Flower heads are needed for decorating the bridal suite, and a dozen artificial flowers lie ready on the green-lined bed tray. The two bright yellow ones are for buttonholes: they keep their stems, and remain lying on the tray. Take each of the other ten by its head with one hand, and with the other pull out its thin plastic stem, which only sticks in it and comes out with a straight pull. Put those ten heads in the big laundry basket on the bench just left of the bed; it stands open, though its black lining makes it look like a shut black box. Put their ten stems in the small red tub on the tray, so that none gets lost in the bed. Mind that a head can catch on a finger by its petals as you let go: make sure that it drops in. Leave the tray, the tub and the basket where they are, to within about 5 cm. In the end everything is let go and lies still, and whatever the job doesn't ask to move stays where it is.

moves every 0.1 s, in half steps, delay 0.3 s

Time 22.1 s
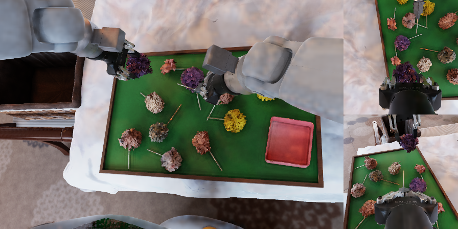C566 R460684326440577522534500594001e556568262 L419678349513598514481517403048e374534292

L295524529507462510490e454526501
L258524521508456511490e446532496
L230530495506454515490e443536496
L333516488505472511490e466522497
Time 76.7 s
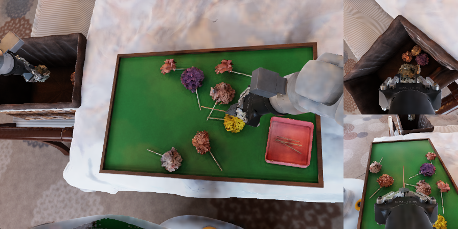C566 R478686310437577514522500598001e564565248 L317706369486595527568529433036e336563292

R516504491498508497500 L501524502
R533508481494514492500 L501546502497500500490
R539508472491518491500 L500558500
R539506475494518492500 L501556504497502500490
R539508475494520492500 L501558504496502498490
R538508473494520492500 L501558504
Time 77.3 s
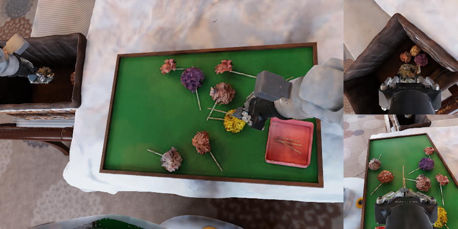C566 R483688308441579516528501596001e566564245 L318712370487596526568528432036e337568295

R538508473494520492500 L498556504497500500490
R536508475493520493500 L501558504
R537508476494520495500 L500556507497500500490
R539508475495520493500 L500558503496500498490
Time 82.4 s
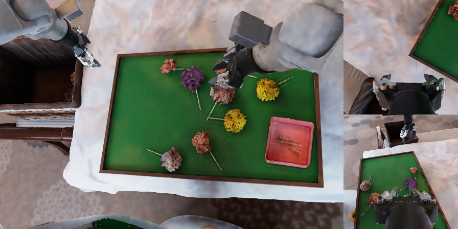C566 R474663326439576521531499595033e560555247 L387697374504599511536509407094e362557305

L671472423490536497500e571488506
L566490466496514498500e528496502
L510500493
hold
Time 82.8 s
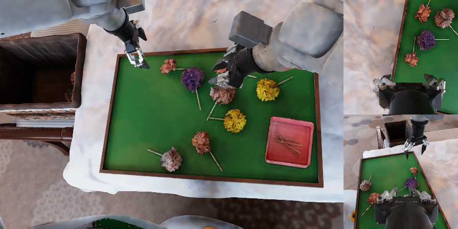C566 R474663326439576521531499595033e560555247 L429689360508600501508500400094e379553308

hold
hold
L508520504501500502482
L514544510501502502482
L513558505498502501486
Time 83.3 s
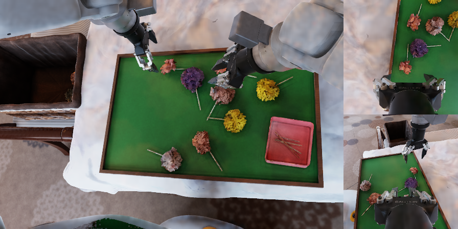C566 R474663326439576521531499595033e560555247 L433689358508600500505499400094e382553308

L508558504e530534518
L505558504e529532516
L500558503
L500550503
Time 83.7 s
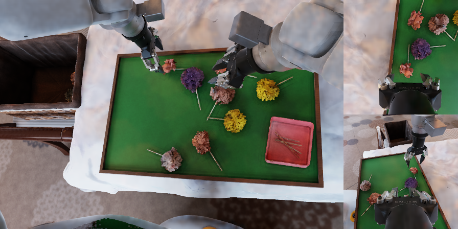C566 R474663326439576521531499595033e560555247 L435697359508600499505499400076e385558311

L503542500
L502522503500500500460
L501508502500500500460
L502498503502500499460
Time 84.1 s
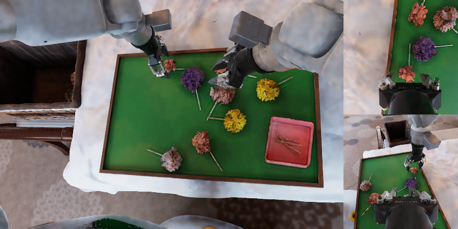C566 R474663326439576521531499595033e560555247 L436707359507600499505499400076e389564314

L501498502502500499460
L502498499500500500460
L501498502500500500460
L500476503
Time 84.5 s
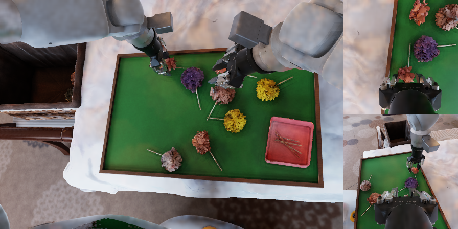C566 R474663326439576521531499595033e560555247 L436710359507600500505499400048e390566315

L498454501
L503426493505506497490
L507410483508512494490
L530414459511520492490
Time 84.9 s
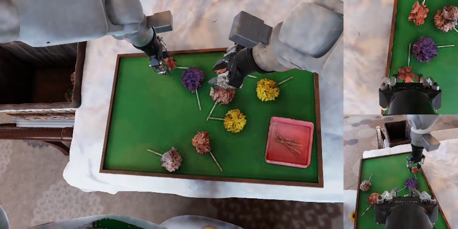C566 R474663326439576521531499595033e560555247 L436707359507600499505499400048e389563314

L549428441515524490490
L561438423515526490490
L560440421515526490490
L559444424513526491490
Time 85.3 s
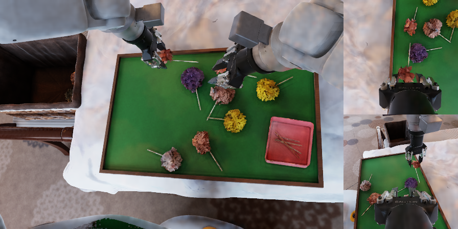C566 R474663326439576521531499595033e560555247 L440690355512599506495507400048e384550307

L554448428514526492490
L532470455509516496490
L512490479
hold
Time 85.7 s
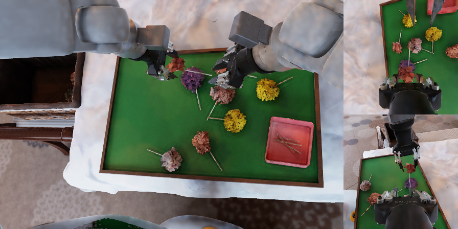C566 R474663326439576521531499595033e560555247 L452679341521597514478519404048e381540300

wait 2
R499518506
R496536512
R495546513500502500500
R490544514
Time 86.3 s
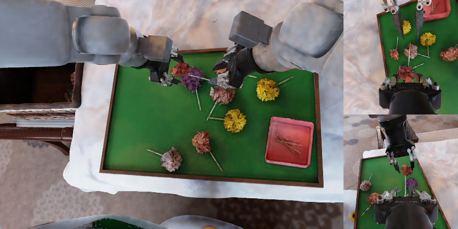C566 R474663326439576521532499595033e560555248 L455676337522596516474521406048e381538298

R486540512
R484536512500502500500
R483532510500502500490
R480528507498500501490
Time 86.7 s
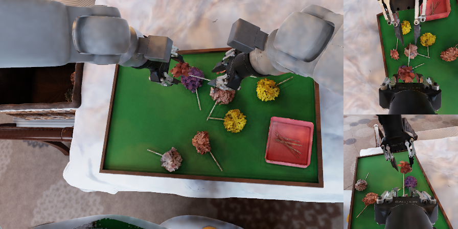C566 R472670328439576522533499595033e559558252 L455676337522596516474521406048e381538298

R486516505498500501471
R495506503500500500476
R500502503502500499486
R500502503
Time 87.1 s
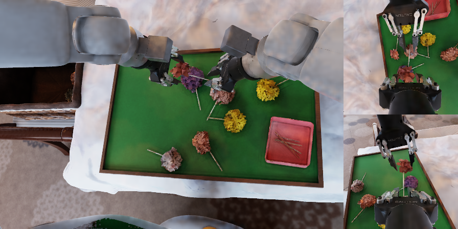C566 R468677330439576521533500594020e557562258 L455676337522596516474521406048e381538298

R515502497
R529502492
R536502489
R530500491
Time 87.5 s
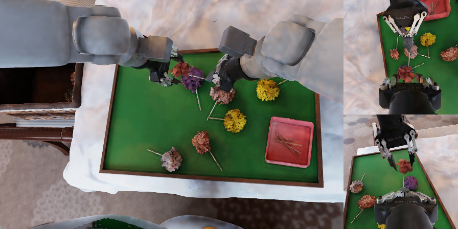C566 R468678331439576522533499594000e556562258 L455676337522596516474522406048e381538298

R523498494
R518498495
R517498496
R517498496
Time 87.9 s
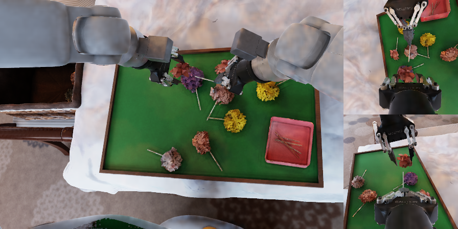C566 R473678329439577522533500594000e559562255 L455676337522596516474522406048e381538298

R517498496
R515500497
R509500499
R506498501
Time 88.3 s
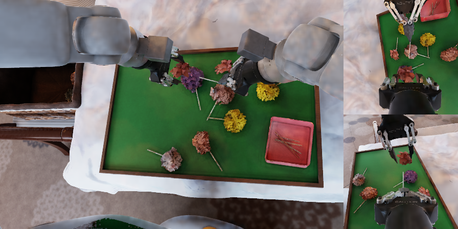C566 R476678328439577522533500594001e560562253 L455676337522596516474521406048e381538298

R504498499
R506498501
hold
hold
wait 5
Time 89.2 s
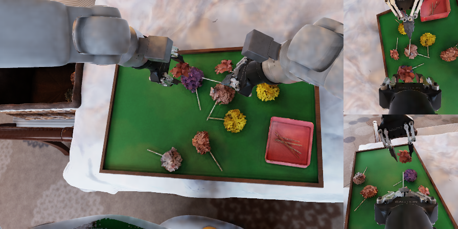C566 R478678327439577522533499594001e561562252 L455676337522596516474522406048e380538298

L486504515500496500490e496502501
L452512556503490500490e481508504
L397522607507482500490e461518508
L334538644510472503490e444528508
L270550652510468508490e433536508
L216560639511468512490e426540506
L313540575505478511490e455526502
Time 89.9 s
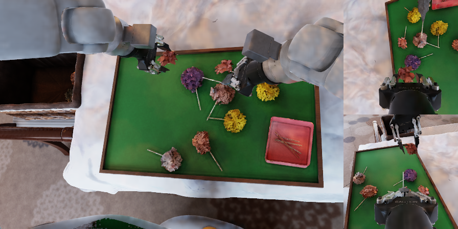C566 R478678327439577522533499594001e561562252 L441679352521596521482525405048e376540299

L295540549502480513490e456528499
L236546542504482517490e442534497
L279540523502480516490e453528496
L307534494499486516490e463526497
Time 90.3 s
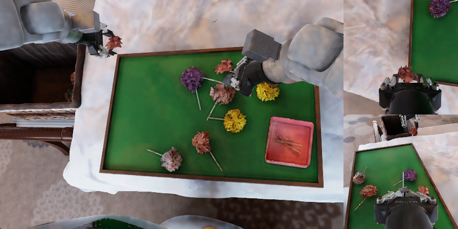C566 R478678327439577522533499594001e561562252 L397688374510595529497530405048e364546300

L290528487497490517490e459526494
L262534465495484521490e453532492
L357518471496492512490e472520495
L449506490e492508499
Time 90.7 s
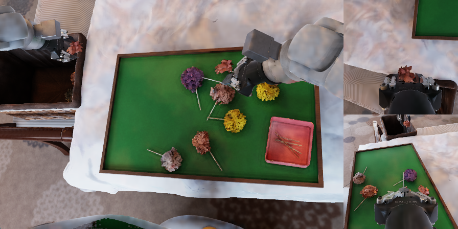C566 R478678327439577522533499594001e561562252 L353695378497595530503531405048e356551299

L492502499
hold
hold
hold
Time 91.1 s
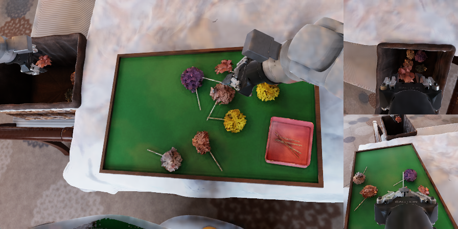C566 R478678327439577522533499594001e561562252 L328698374488595528506529404048e350555298

R514508485 L502526499
R531516471499500498500 L501548502497500500490
R540522462498500497500 L500560497494498499490
R538518464498500497500 L498558501
R538518464498500497500 L498558501496500498490
R539518465498500497500 L499560498
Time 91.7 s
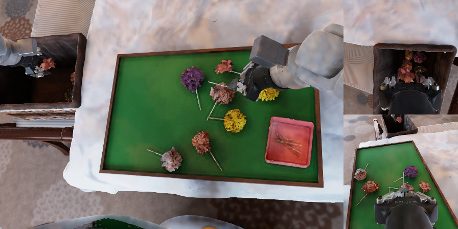C566 R482680324440577522533499594001e563562249 L328705374488596527506528404048e350559300

R540518462498500497500 L498558501497498500490
R540518462498500497500 L500560500496498498490
R538518464 L500558503
R538518464498500497500 L497558502497500500490
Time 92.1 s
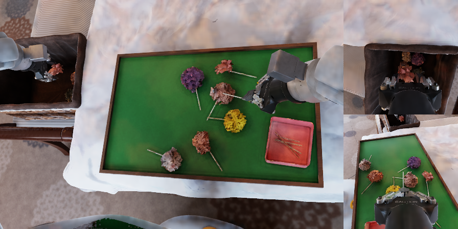C566 R491684317442579520533499595001e566563243 L328716374489596524506525403048e351569305

R538518464 L498558501494500499490
R538518464498500497500 L500558503
R539520465499500496500 L500558507497500500490
R536520465499500496500 L500558503
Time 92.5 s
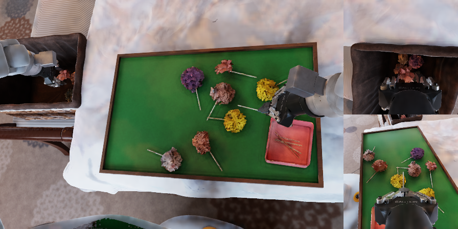C566 R499688309444581519532500595001e569563237 L327728373490597521507522403048e352580308

R535524466498500497500 L501556504497498500490
R534528469 L501558502496498498490
R532536473498500497500 L500554503
R529542472 L497548502497500500490
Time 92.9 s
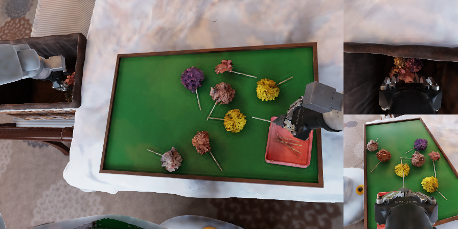C566 R507692302447583518532499595001e572564232 L327740373490598519508519402048e354592310

R524548476498500497500 L500526503497500500535
R522552479 L500504507500500500535
R513550484 L502496506503500500531
R510548486 L502496503502500499512
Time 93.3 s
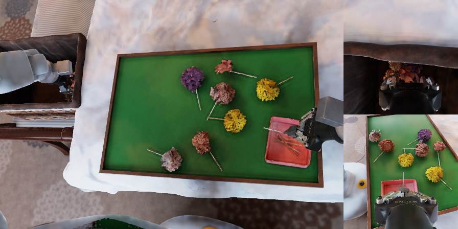C566 R513699297449584517531500595001e573567230 L327750373491598516509517402049e356603311

R504528492498500501520
R500510497500500500520 L499496498
R498480501501500502516 L498476501501506502500
R497460500501500504505 L497460500500512503500
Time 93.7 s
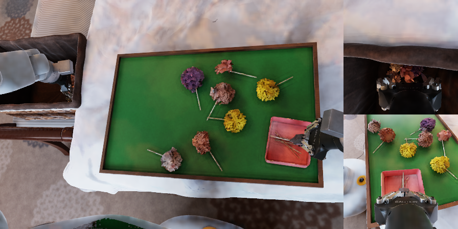C566 R516708294449584517532500595002e574570232 L328750374491598517509517402082e356603311

R484440516502500506514 L500442497500516503500
R471430528503500505514 L503432493501520504500
R452422543503500505510 L508428487500522503500
R439422553503500508500 L512430482498522504500
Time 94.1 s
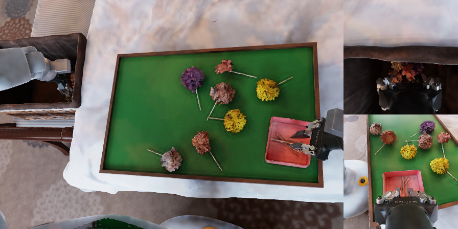C566 R516705294448584517531500595020e574570230 L328746374491598517504517402082e356599311

R434422556505498507500 L512430482500520503500
R436424552503498505500 L516430484500522503500
R434424552503498505500 L516428484499522506500
R435424553505498507500 L517428486501520504500
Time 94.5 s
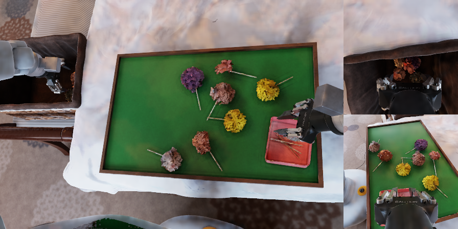C566 R507689303444581519532501595033e572564229 L329730372491598519486517403082e356582310

R434424552503498508500 L517428486500520503513
R436426552502498506500 L512430482498522504513
R463456534 L509458491500514503509
R488484514 L504486495
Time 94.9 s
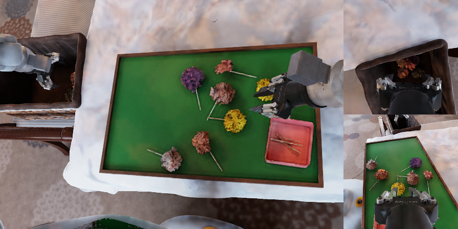C566 R494674313440577520532500595033e569559234 L332716370491597520470517406083e357567307

L498500494
L499500498
hold
hold
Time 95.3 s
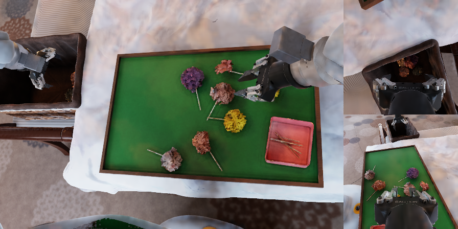C566 R488666319438576520531500595033e566556237 L333709368491597521462516409094e359560305

L514500502500502500500e503498500
L556500507496510498500e512498504
L618500515491522494500e526496509
L673496520487532492500e538496512
L711492511484540492500e548496515
L739484498485548493500e555494515
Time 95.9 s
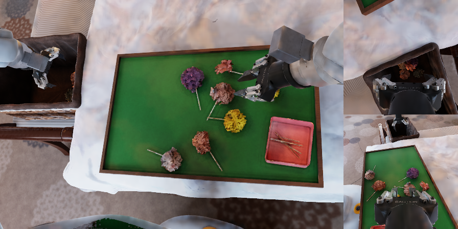C566 R488666319438576520531500595033e566556237 L340709368492598519458514410094e360560306

L751476482485552493500e559496515
L757466466485556496500e562498515
L743458453487558499500e564500514
L733452441492556499500e564500511
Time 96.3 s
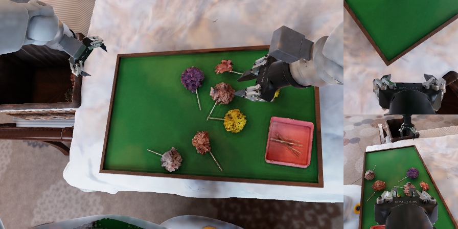C566 R487666319438576520531500595033e566556237 L381706369500600509434506426094e370559309

L704450435493552500500e559502507
L674452434496548501500e552504508
L641456443498540501500e544504503
L603466452500528500500e534502503
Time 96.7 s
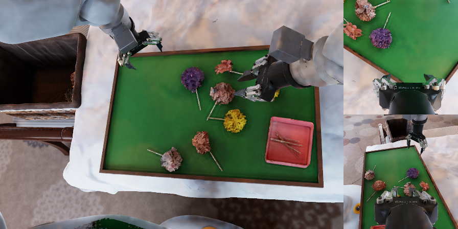C566 R487666319438576520531500595033e566556237 L427697359501600500410501457094e382558311

L562480471500516500500e520502501
L524494486500506500500e508502501
L507500495
hold
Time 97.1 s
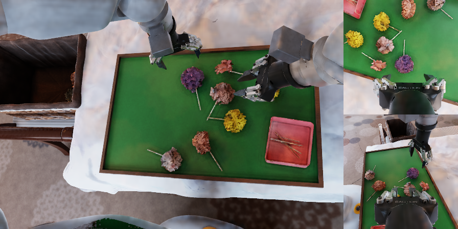C566 R487666319438576520531500595033e566556237 L452689349499600499402499480094e390559312

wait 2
L501522494
L502546486
L498562484
L498564490497502500500e494554519
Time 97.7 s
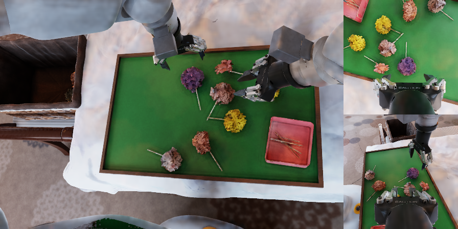C566 R487666319438576520531500595033e566556237 L454689348499600500402499482094e391560312

L496560498e489560520
L500560497
L503550500
L501542502
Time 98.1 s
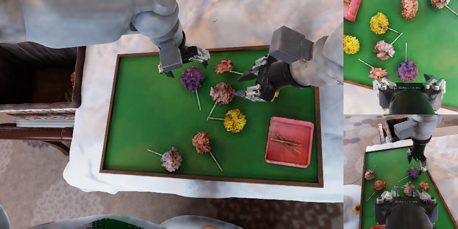C566 R487666319438576520531500595033e566556237 L454701346499600499401499483094e392566315

L500522503501500502460e493532507
L498508501500500503460e485524506
L504498499499498498460
L502498503499498498460
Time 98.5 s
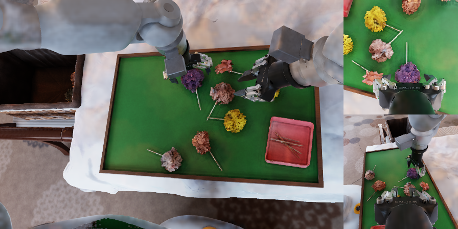C566 R487666319438576520531500595033e566556237 L454709346500600499401500483094e392574317

L500500500500500500460
L500500500500500500460
L500480500500500500460e480502499
L500462500500500500460e473492497
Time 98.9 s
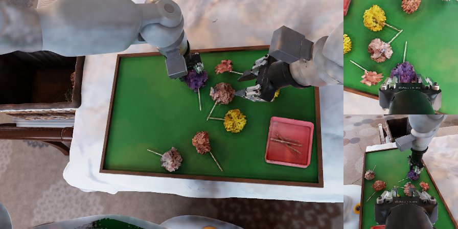C566 R487666319438576520531500595033e566556237 L454710346499600499402499483042e390577317

L507436495502496496490
L508420490501492494490
L515414472503486490490
L519418457504480488490
